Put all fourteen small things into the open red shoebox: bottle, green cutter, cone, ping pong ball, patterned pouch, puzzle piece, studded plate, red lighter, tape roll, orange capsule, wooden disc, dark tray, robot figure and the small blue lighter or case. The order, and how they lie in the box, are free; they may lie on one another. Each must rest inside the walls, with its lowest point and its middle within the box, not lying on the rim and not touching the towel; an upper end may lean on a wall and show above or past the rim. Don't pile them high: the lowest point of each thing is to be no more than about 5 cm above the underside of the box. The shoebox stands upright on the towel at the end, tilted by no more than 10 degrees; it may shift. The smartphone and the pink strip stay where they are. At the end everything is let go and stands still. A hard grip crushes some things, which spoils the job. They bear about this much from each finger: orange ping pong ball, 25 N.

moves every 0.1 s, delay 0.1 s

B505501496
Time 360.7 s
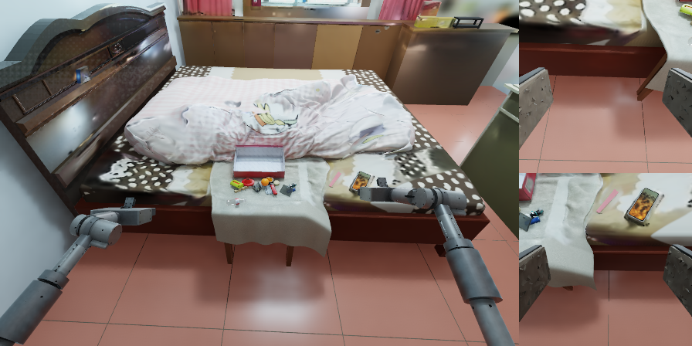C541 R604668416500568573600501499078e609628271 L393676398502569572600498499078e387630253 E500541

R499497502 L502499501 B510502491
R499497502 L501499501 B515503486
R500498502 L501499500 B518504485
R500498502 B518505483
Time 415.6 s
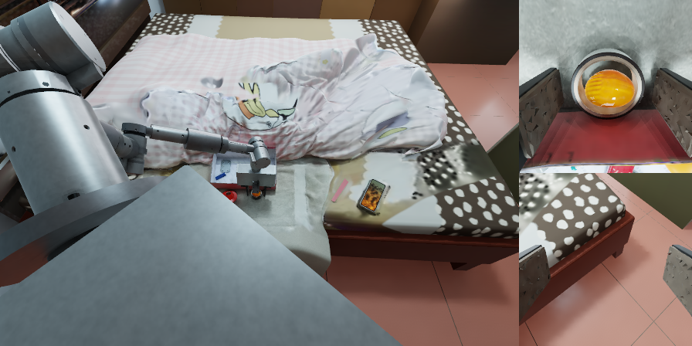C553 R696661304548568555575501434078e603622191 L494724394498600500400498503063e420608362 E542553

L501502500500500500478
L501500500500500500493
L500500500500500500494
L500500500500500500494
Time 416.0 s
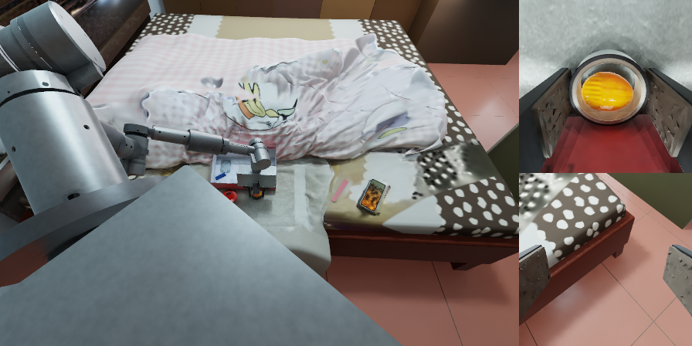C553 R696661304548568555575501434078e603622191 L494725394498600500400498503048e421608361 E542553

L500500499500500500494
L500500500500500500504
hold
L500492498
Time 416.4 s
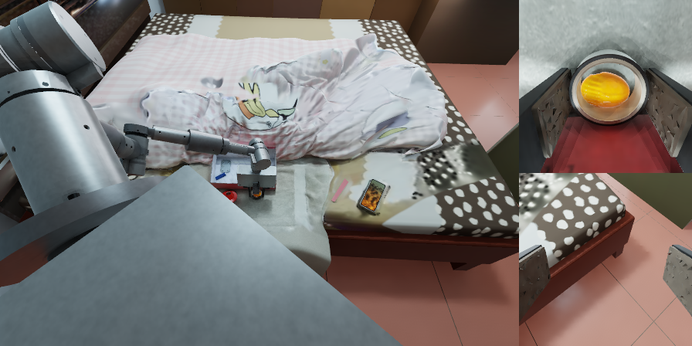C553 R696661304548568555575501434078e603622191 L494725394498600500400498503048e420608362 E542553

L500485497
L499476496
L499466495
L496456497502500500500
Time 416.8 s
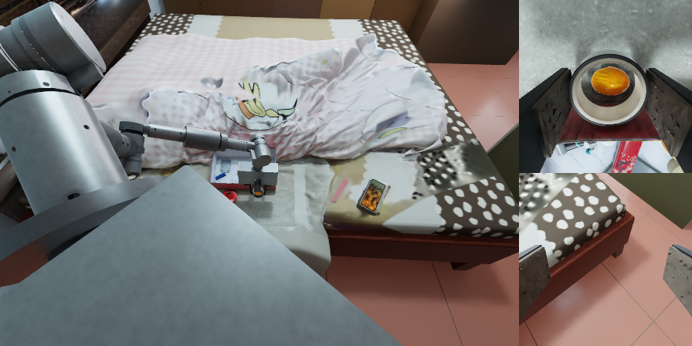C553 R696661304548568555575501434078e603622191 L496715392499600500400499504048e416606363 E542553

L493446501
L484473526504500500500
L477502550506499499500
L475511556506499499500
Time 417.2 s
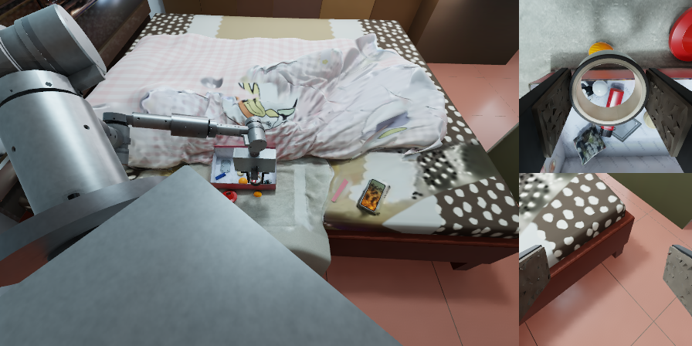C553 R696661304548568555575501434078e603622191 L491702399500600505400500503048e409602365 E542553

L475513556505499500500
L477516555505499500500
L477517554505499500500
L485521537
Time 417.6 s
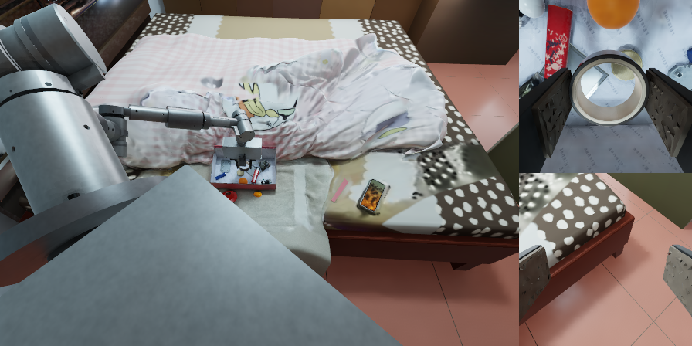C553 R696661304548568555575501434078e603622191 L479709422499599513400499502048e408599368 E542553

L493524522
L498520510
L501513504
L501508501
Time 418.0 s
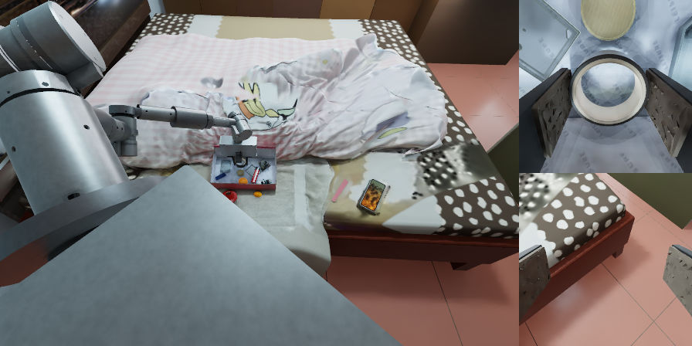C553 R696661304548568555575501434078e603622191 L475718431499599514400499501048e413600370 E542553

L501502500
hold
hold
hold
L500499500501500500514
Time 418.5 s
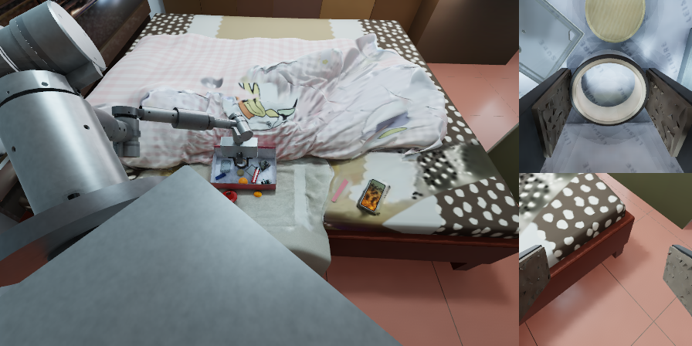C553 R696661304548568555575501434078e603622191 L476719431499599514400499501048e414600369 E542553

L500499500501500500510
L501487496
L502474492
L510468475498500500500
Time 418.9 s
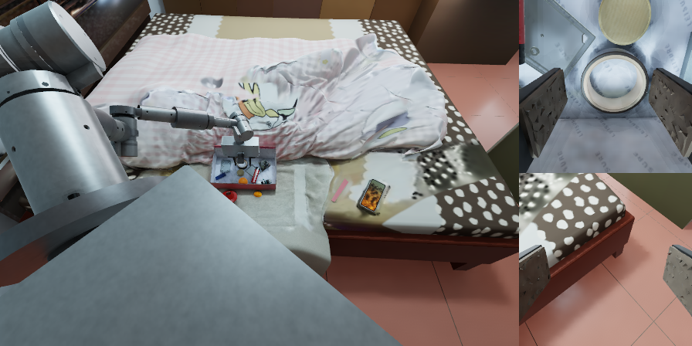C553 R696661304548568555575501434078e603622191 L478715430500599515400500502058e413600369 E542553

L517465460496500501500
L523475450494500501491
L528484445493499500491
L529492444494499500500
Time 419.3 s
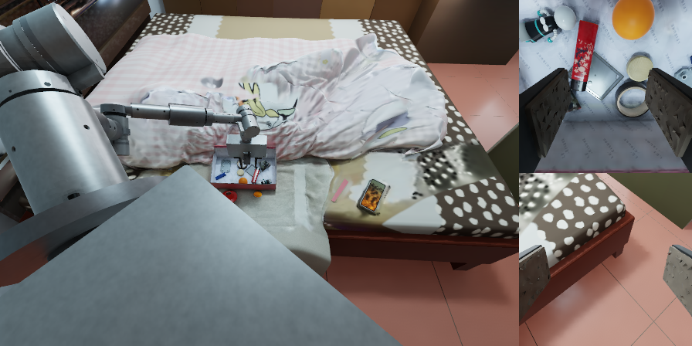C553 R696661304548568555575501434078e603622191 L486702413500600508400500501051e409599369 E542553

L529498445495500500500
L520515464497500500500
L508530486
L502526496
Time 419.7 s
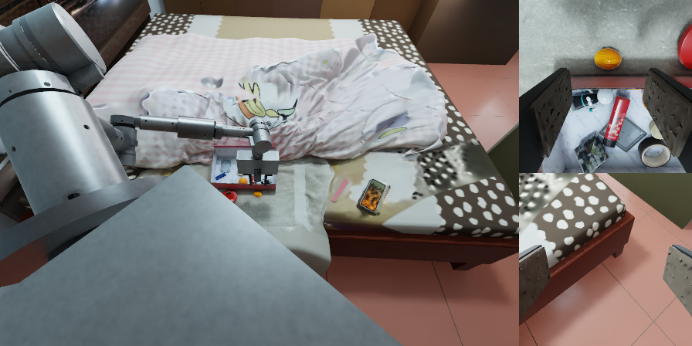C553 R696661304548568555575501434078e603622191 L496708395499600502400499500049e414604364 E542553

L501518498
L500508500
hold
hold
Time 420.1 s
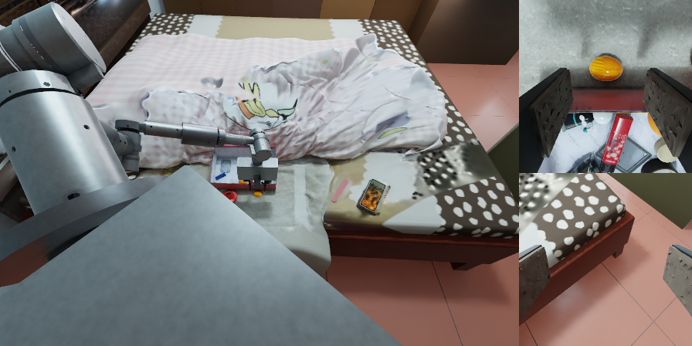C553 R696661304548568555575501434078e603622191 L495713394499600501400499500049e417606363 E542553

hold
L501510500500502500500
L501521500499504500500
L501523500
L502522499
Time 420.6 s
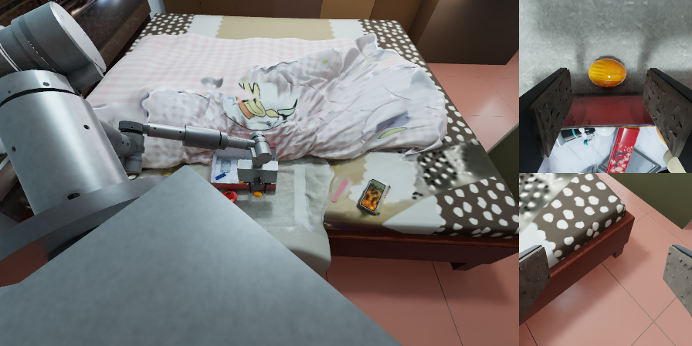C553 R696661304548568555575501434078e603622191 L495718394499600501400499504049e418607362 E542553

L501517499
L501512500
L501506500500500500477
L500502500500500500477
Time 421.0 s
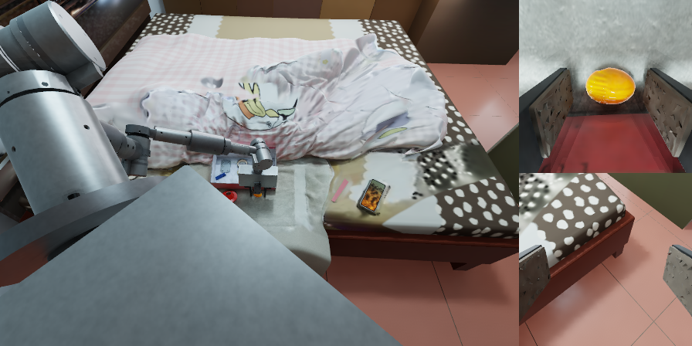C553 R696661304548568555575501434078e603622191 L495725394499600500400499504042e422608361 E542553

L500500500500500500492
L500500500500500500494
L500500500500500500494
L500500500500500500494
L500487500
L500474500
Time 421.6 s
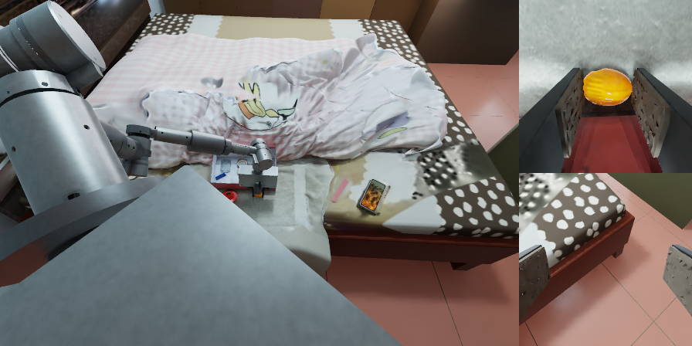C553 R696661304548568555575501434078e603622191 L496724394499600500400499504032e421608361 E542553

L499456501501499500490
L498444501502499500490
L508463521505498499504
L515485542508496499500
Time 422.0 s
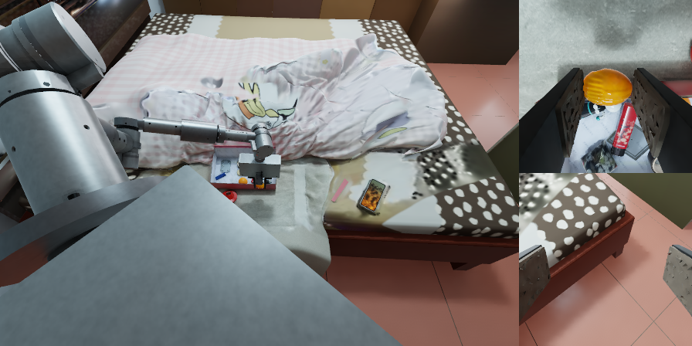C553 R696661304548568555575501434078e603622191 L497706395499600503400499503032e417605364 E542553

L520508549508496500490
L522525549508496500490
L515531531505498499504
L509530514
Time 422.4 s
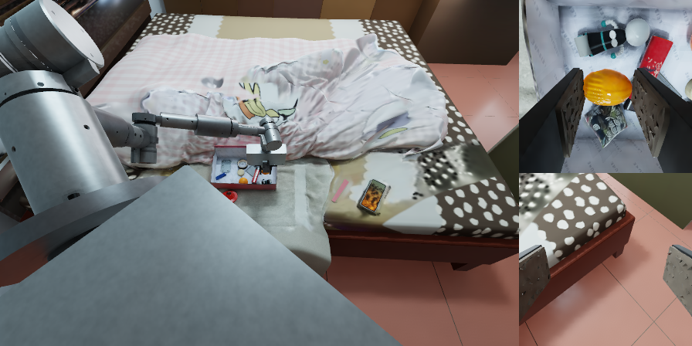C553 R696661304548568555575501434078e603622191 L503711415499599514400499497032e427604368 E542553

L503524506500500500490
L503514503
L501507501500500500504
L502501500
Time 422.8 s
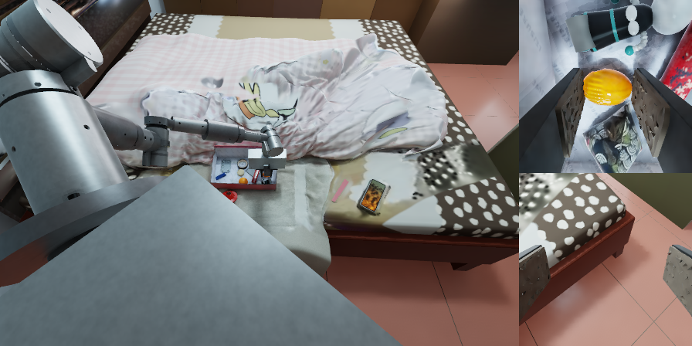C553 R696661304548568555575501434078e603622191 L504721417499599515400500497032e433606367 E542553

L500500500500500500490
L500500500500500500504
hold
L499500500500500500514
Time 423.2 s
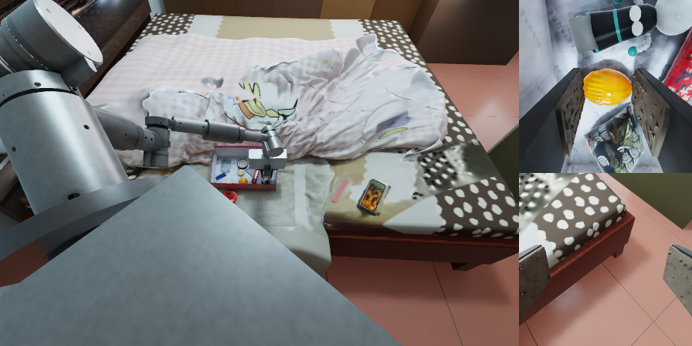C553 R696661304548568555575501434078e603622191 L504721417499599515400500497032e433606367 E542553

L500499500500500500513
L498488497
L495476495
L476472486499493500500
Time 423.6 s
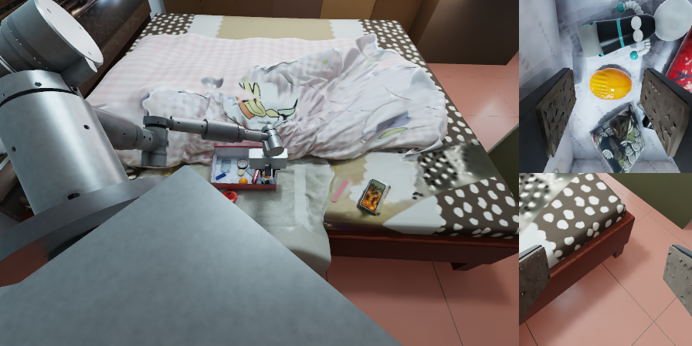C553 R696661304548568555575501434078e603622191 L506715416500599515400501498045e428605366 E542553

L460469479498486499500
L448478474497480499500
L444487473496476500500
L444490472496474499500
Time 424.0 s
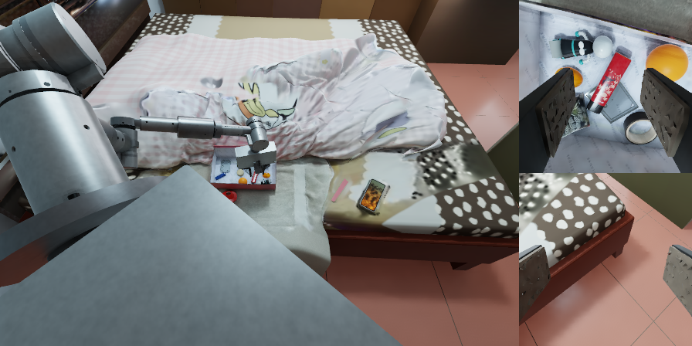C553 R696661304548568555575501434078e603622191 L487705405498599510405502469045e409604361 E542553

L442492472496473499500
L442493472496474499500
L442494471496474499500
L443499471496478499500
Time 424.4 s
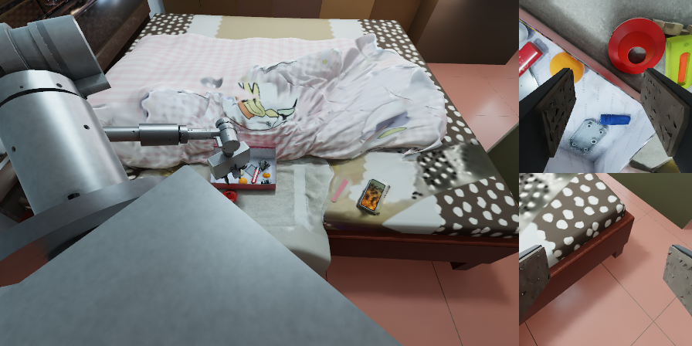C553 R696661304548568555575501434078e603622191 L464701394499600504425502434045e389602348 E542553

L446505473496482499500
L465518483498489500500
L485528492499496500500
L498523497
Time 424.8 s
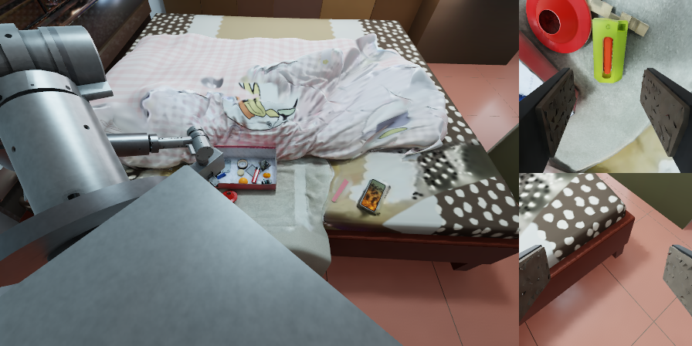C553 R696661304548568555575501434078e603622191 L448707386498600500438499422045e379600337 E542553

L501516499
L501508500
hold
hold
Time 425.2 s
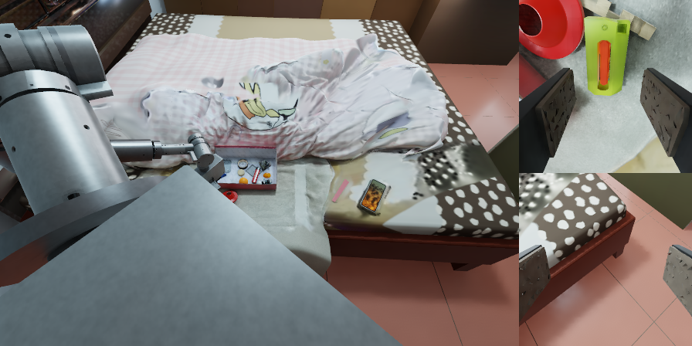C553 R696661304548568555575501434078e603622191 L448713385499600500439499421045e381602336 E542553

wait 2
L499510500500502501506
L500519501500505501506
L501520500500503500500
L501518500
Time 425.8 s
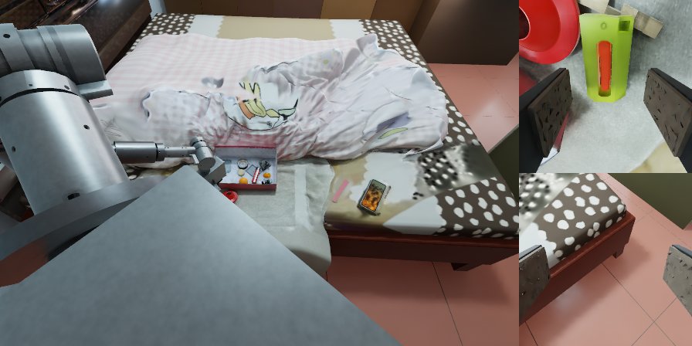C553 R696661304548568555575501434078e603622191 L448717386498600500435499424050e383603337 E542553

L500515500
L501512500
L501506500500500500477
L501501500500500500477
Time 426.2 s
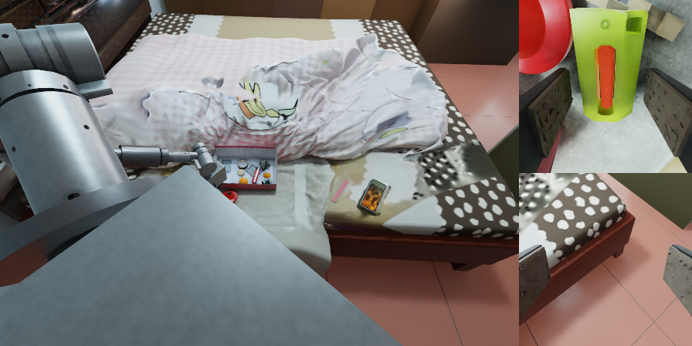C553 R696661304548568555575501434078e603622191 L448723386498600500436499424043e385605337 E542553

L500500500500500500493
L500500500500500500494
L500500500500500500494
L500500500500500500494
